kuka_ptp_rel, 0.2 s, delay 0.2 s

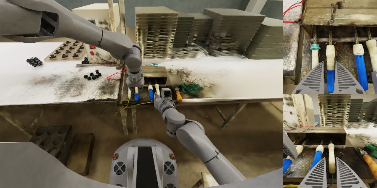R joints -95 -17 -26 -118 22 -29 -32, 342 -98 33, 93 4 -37, 5 -100 0, 29. L joints -18 20 128 -85 -158 15 47, 372 53 34, 38 0 -93, -2 -100 -1, 33. Camera -225 23 544, 75 0 -67, -1 -100 0

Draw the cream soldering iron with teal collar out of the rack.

R: PTP_REL {A1 -0.71, A2 -0.14, A3 -0.01, A4 -1.74, A5 0.03, A6 -0.96, A7 -0.60}
R: GRIP(29.9)
L: PTP_REL {A1 -1.00, A2 0.97, A3 0.01, A4 -1.27, A5 -0.24, A6 0.21, A7 0.32}
L: GRIP(33.3)
